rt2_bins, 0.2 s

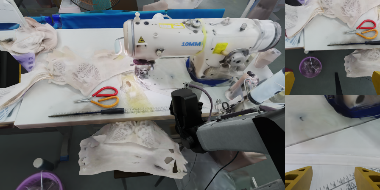R 363 -215 32, 78 -34 -53, -38 -92 3, 49. L 278 267 307, 49 -2 -87, -3 -100 1, 94. Camera 53 2 554, 55 -9 -83, -9 -99 4

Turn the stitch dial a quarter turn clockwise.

0 128 128 128 128 127 127 120 128 128 128 128 128 128 0
